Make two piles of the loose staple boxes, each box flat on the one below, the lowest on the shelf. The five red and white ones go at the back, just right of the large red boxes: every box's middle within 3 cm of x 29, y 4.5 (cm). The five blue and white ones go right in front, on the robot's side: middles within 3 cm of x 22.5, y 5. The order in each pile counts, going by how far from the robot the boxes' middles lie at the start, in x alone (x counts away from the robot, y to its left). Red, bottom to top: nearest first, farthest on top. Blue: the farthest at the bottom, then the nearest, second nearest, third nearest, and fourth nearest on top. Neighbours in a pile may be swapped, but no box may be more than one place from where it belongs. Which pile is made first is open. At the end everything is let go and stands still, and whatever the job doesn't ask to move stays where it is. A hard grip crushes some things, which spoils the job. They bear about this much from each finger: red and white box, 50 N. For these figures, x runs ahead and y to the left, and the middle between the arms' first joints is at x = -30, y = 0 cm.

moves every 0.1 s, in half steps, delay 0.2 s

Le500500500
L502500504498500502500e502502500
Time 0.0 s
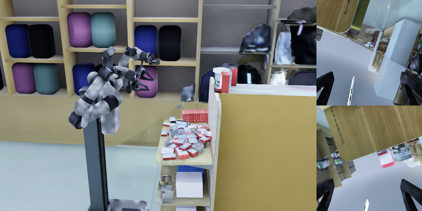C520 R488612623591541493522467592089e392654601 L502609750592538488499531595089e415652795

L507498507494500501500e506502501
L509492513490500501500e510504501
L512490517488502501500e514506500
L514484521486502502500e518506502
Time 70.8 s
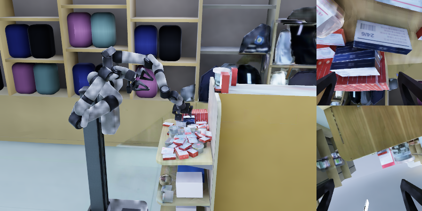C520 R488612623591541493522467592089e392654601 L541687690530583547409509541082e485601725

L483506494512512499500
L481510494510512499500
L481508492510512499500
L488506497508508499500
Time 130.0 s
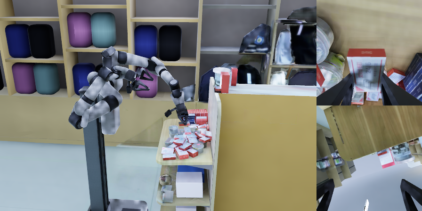C520 R488612623591541493522467592089e392654601 L545689672527596500498501600034e488610744

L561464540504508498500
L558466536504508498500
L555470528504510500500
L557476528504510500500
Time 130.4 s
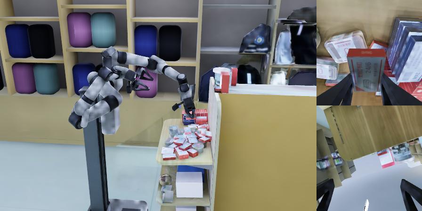C520 R488612623591541493522467592089e392654601 L556683681527596502502497600035e488608742

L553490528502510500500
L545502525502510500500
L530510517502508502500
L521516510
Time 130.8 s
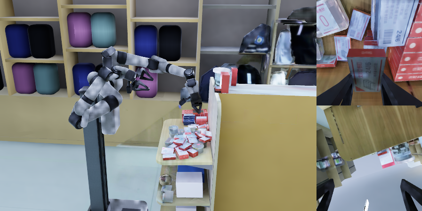C520 R488612623591541493522467592089e392654601 L568678688528596503509495599035e490608736

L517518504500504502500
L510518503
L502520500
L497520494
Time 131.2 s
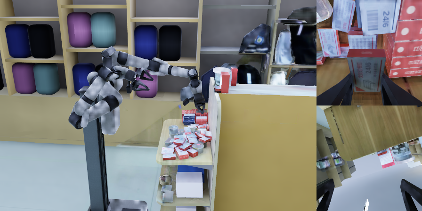C520 R488612623591541493522467592089e392654601 L573680691528596503511494599035e491611731

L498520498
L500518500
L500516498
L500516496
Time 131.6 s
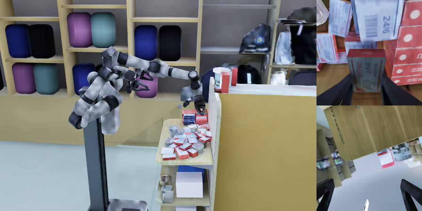C520 R488612623591541493522467592089e392654601 L572684691527596503512494599035e491613730

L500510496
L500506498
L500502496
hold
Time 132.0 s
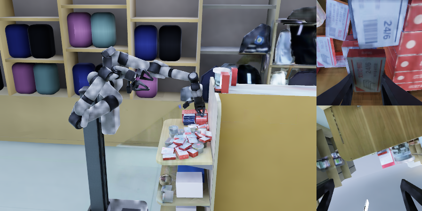C520 R488612623591541493522467592089e392654601 L572686691527596503511494599035e491614730

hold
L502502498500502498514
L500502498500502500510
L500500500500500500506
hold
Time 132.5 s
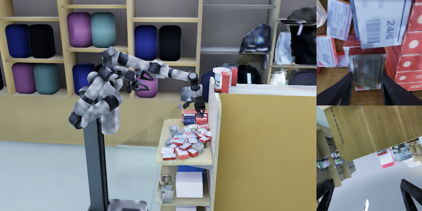C520 R488612623591541493522467592089e392654601 L572686690528596503512494599045e491614730

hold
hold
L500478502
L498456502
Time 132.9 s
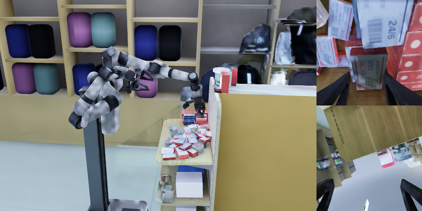C520 R488612623591541493522467592089e392654601 L572686690527596502512494599045e491613730

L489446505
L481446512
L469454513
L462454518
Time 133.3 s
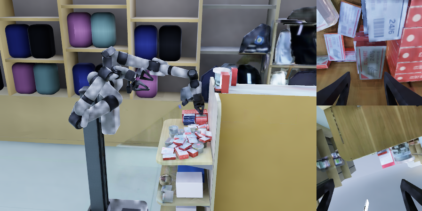C520 R488612623591541493522467592089e392654601 L569679688526597501513496599045e490608734

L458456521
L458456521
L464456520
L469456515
